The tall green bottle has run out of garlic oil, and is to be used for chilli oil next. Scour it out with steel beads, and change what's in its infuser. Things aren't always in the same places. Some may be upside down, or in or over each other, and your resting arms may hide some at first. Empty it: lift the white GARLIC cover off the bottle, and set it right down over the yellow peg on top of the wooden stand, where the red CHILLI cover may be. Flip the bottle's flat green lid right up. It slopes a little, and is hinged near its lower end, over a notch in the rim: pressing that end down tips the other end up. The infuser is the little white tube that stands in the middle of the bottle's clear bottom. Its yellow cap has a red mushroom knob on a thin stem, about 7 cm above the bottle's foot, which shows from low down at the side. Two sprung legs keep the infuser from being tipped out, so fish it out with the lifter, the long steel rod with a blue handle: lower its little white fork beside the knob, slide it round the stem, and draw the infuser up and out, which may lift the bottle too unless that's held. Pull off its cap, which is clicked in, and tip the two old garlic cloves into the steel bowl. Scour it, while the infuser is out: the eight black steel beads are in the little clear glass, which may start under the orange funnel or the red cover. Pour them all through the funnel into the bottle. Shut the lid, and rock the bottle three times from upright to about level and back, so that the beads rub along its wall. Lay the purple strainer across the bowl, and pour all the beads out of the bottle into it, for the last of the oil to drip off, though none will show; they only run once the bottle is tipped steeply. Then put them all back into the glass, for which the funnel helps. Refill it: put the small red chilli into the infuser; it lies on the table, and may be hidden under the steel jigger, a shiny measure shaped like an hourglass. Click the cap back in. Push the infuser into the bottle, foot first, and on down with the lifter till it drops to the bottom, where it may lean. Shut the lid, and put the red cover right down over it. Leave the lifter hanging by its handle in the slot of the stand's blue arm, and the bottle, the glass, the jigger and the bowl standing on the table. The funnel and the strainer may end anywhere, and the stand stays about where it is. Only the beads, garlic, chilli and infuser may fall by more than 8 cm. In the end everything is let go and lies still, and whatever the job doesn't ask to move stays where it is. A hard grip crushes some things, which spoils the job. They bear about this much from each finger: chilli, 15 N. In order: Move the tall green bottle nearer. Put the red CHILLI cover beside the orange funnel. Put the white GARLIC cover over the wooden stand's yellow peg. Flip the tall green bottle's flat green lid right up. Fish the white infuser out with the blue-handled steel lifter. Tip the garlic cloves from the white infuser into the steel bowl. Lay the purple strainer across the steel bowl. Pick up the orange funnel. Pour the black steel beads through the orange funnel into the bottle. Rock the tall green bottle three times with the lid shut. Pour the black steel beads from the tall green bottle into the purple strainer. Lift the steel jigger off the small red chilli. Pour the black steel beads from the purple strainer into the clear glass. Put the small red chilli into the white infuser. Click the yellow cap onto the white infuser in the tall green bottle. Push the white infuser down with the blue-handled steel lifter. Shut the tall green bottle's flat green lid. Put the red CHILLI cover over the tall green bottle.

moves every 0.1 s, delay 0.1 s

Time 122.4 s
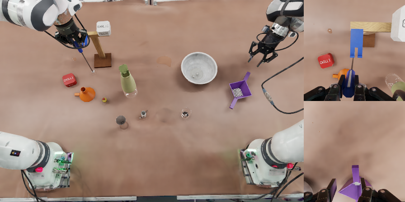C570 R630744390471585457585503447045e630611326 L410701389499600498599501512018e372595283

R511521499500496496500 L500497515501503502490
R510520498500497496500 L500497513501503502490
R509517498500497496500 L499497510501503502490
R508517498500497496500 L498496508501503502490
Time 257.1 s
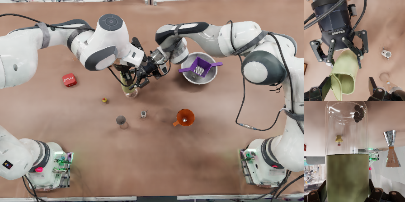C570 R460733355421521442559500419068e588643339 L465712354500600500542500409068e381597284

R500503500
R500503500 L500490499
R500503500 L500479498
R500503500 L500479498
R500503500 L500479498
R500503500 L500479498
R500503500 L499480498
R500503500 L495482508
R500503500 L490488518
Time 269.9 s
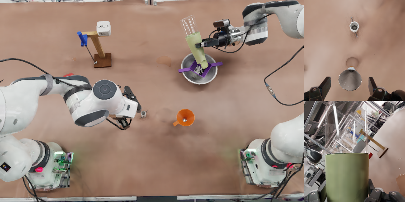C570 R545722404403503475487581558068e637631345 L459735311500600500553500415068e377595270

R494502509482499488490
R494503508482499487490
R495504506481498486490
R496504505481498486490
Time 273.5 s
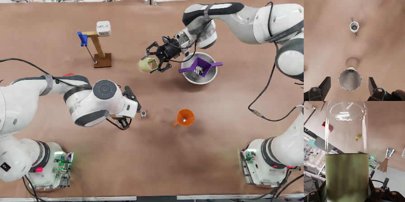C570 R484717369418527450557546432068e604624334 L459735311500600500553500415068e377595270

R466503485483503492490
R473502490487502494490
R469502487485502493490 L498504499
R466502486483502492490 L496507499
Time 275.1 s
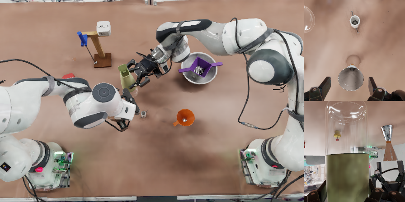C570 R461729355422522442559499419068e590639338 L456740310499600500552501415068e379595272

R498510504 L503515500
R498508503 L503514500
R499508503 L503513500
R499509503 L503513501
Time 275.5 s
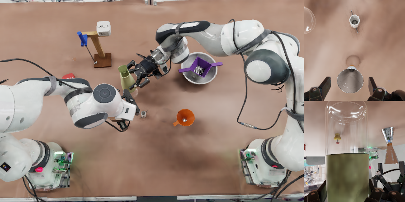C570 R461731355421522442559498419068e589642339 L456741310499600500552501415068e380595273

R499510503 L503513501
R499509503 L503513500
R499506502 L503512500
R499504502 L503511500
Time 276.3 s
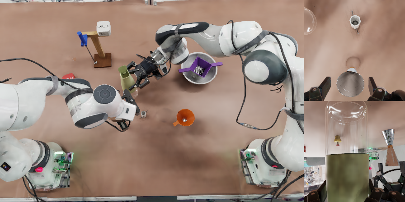C570 R460733355421522442559497419068e589643339 L457743311500600501553501415068e381596275

R500504502 L501504499
R500503502
R500503502 L501498501
R500503502 L501497501
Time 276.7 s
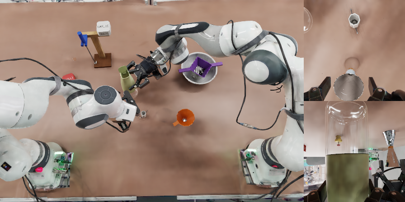C570 R460733355421522442559499419068e589643339 L457745310500600500553500415068e383596277

R500503501 L501497501
R500503501 L501497501
R501503501 L501497501
R501503501 L501497501
R501503501 L501497501
R501503501 L500497501
R501503501 L499498501
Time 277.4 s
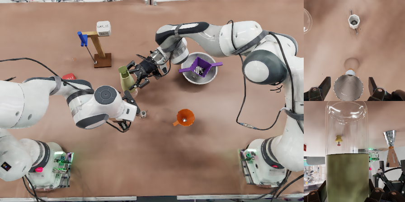C570 R460733355421522442559500419068e589643339 L458745310500600500553500415068e383596277

R501503501 L499498500
R501503501 L498498500
R501503501 L498498500
R501503501500500500517 L498499500499500501460
R501503501500500500517 L498499500499500501460
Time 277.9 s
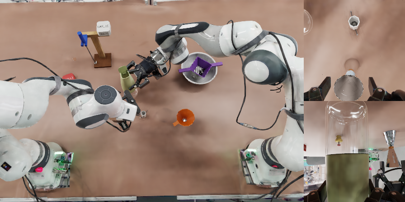C570 R460733355421522442559500419068e589643339 L458744311501600500553500415068e383596276

R501503501500500500517 L498500499499500501460
R501502500500500500512 L499500500499500501460
R501496496 L499500500499501500460
R501493495 L500500500500501500460
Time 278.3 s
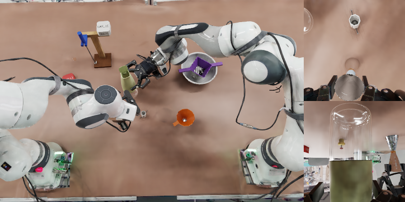C570 R460736356421523444558501418085e588644339 L457744311500600500553500415046e382596276

R501492496 L501500500500501500460
R502493497
R503494498
R504496498
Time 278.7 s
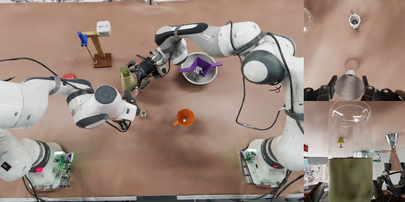C570 R460735356421522443558502419085e589644340 L457744311500600500553500415046e382596276

R503497499
R515494507 L500493500
R526492515 L500486500
R537490522 L500480500
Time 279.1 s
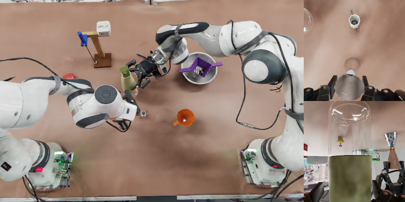C570 R461733357421521443559501419085e590643340 L457744311499600500552500415046e382596275

R535492519 L501480499
R537492519 L501478498
R537492517 L500478496
R539492518 L501477495
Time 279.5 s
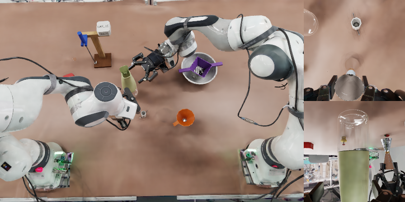C570 R472730366421521443559501419085e595641342 L457738312498600501552502415046e378595271

R532493514 L501481495
R535492511501502494492 L501480495
R538491508502503491492 L501479495
R543489507504504488493 L502477495498499498490
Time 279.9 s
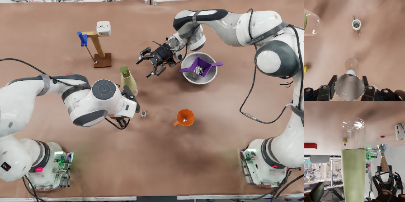C570 R481728372421523444558500418077e600636342 L457732312498600501552502414046e375595267

R537489503504504490500 L502480496498499498490
R540490503504505490493 L503482494498499498490
R543494502505506489492 L504484492498499498490
R548497503505507488493 L505484491498499498490
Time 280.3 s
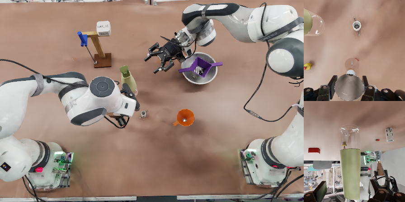C570 R492724375421531447555498417070e605627337 L457727311498600502552503415046e372595263

R541498502504506490500 L505487491498499498490
R542497503504506490494 L507492488498499498490
R544498504504505490494 L510497483497499498490
R547499506505506490494 L512500479497499498490
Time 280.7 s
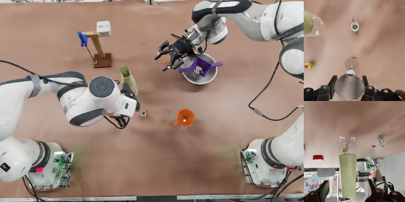C570 R505723377422540452551496414064e609620332 L458724310498600502551503414046e370595262

R539499505504505492500 L512501481497498498490
R541498505504505492494 L513503480498498499490
R543499505504505491494 L515504479498497499490
R547499506504506491494 L517505476498497499490
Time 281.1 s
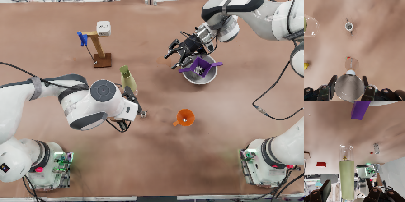C570 R517722379424547456548495413058e613614327 L460724306499600502550502413046e370595261

R539498505504505493500 L516506479498497499490
R540498505504505493495 L517508479497497499490
R542499506504505492495 L518510478497496499490
R546499507504505492495 L520512477497496499490
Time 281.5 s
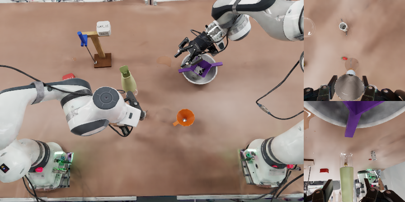C570 R529722381426553460545495411053e616610323 L462724301498600503550503413046e370595261

R538499506504505493500 L519512479497497498490
R539498506504505493495 L520513479497497498490
R541499506504505493495 L520513480497497498490
R546500507504505492495 L521514478497497498490
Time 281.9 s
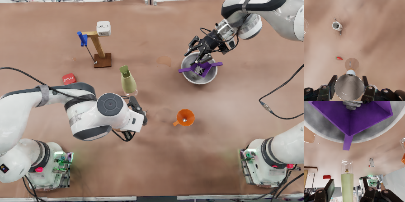C570 R541722384428559464542495409048e619607320 L465725297498600502550503414046e372595261

R538499506504505494500 L520513481497497498490
R539500507504505494500 L520514481498497498490
R541500507504505493500 L520514482498497498490
R545501508504505492500 L520515481498497498490
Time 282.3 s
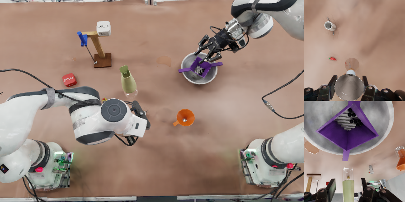C570 R553723386431565468538495408047e621605316 L468727292499600501551502414046e374595263

R537500506504505493500 L518514484498498499490
R538500507504505493500 L516516487
R540502507505505493500 L515517490
R544503508505505492500 L514519491
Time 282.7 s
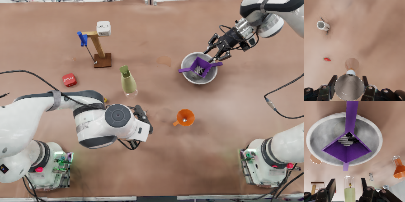C570 R565724389435570472535495406047e624603314 L470729289499600501551501414046e377595265

R537502506504505494500 L513518492499498498490
R538502507504505493500 L512519493499498498490
R540504507505506492500 L510520494
R544506509506506490500 L509522495
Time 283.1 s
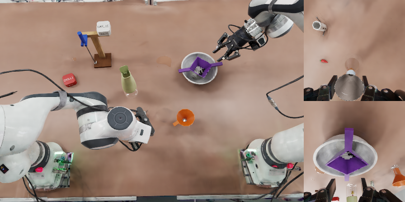C570 R577726391439575476531495405047e626602312 L472732288499600501551501414046e380595268

R536504506505505492500 L508520495
R535508506505506491500 L507522496499497499490
R533512506506506490500 L506522496499497499490
R531515506506507489500 L506522497499497499490
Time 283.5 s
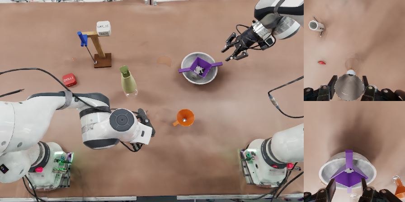C570 R589730394445582483526497403047e627601311 L472736288499600501551501414046e383596271

R526513504505506491500 L506520497
R514513501504504494500 L505520497
R504511500503503497500 L505518497499498498490
R498511499502502498500 L505517497499498498490
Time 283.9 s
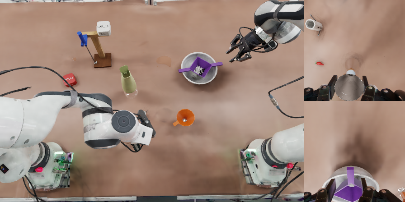C570 R595735395450586487522498402047e627601310 L472739288498600501551501414046e385596273

R494510500 L505516498499498498490
R492510502 L504515498499498498490
R492509503 L504514498499497498490
R492510504 L504514498499497498490
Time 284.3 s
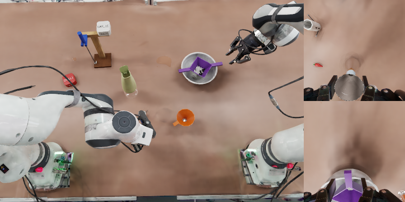C570 R594737393451586487522498402047e627601311 L473741287499600500551501414046e387597275

R492511505 L503514498499497498490
R491512505 L503514498
R492510505 L503513498
R492508505 L503512498
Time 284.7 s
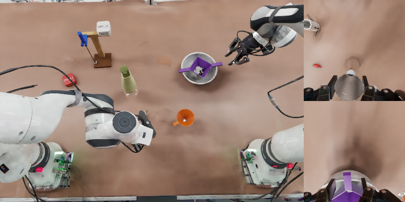C570 R594739393452587487522498403047e627602312 L473742287499600500551501414046e387597276

R493505506502502501500 L502511498
R493503506503502501500 L502510498
R494502506503502501500 L502510498
R494502506503502501500 L502509498
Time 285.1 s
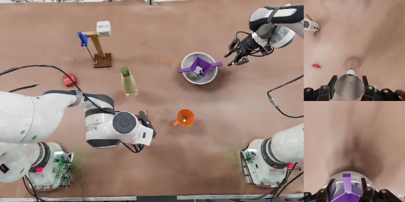C570 R593740393452587488521498402047e626602312 L473743287500600500552500415046e388597277

R495503504 L501507499
R497502502 L500503500
R500502501
R502501501
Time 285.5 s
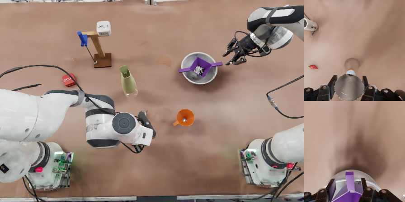C570 R591740394451587490520500402047e626602312 L474744287500600500553499415046e389598278

R503500501
hold
hold
hold
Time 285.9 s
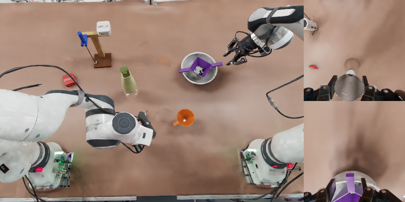C570 R592740394451587490520500402047e626602313 L474744287500600500553499415046e389598278

hold
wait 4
L500501500500500500526
L500501500500500500526
L500501500500500500526
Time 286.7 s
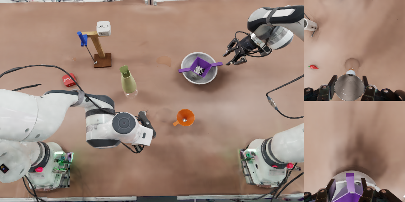C570 R592740394451587490520500402047e626602313 L474744287500600500553499415051e389598278

L500501500500500500521
L501499498501501501509
L502497498
L502496498
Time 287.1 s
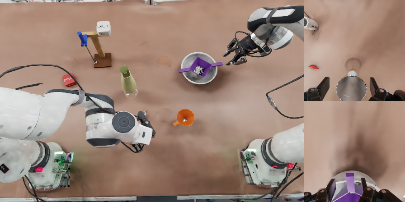C570 R592740394451587490520500402047e626602313 L473746288500600500553500415072e390598279

L502496497
L502496498
L502496499
L501497500
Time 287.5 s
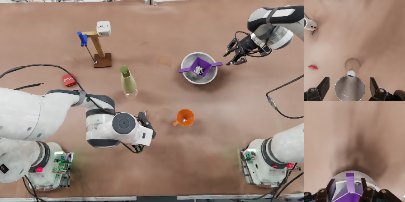C570 R592740394451587490520500402047e626602313 L474745287500600500553500415072e390598278

L499497500
L498483500
L498469500
L499455500
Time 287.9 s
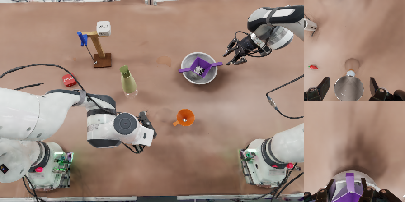C570 R592740394451587490521500402047e626602313 L474743287499600500553501415072e388598276

L498458501
L496454502500504498500
L494453502499506498500
L494457501499506498500
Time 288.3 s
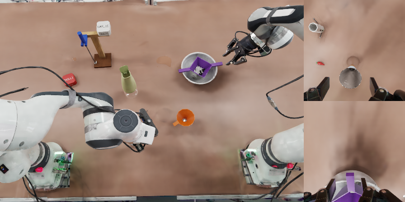C570 R592740394451587490521500402047e626602313 L474731287498600501552502415072e381596269

L492473506499513498492
L491489509498519498492
L489504510497525499486
L486514511496527500493
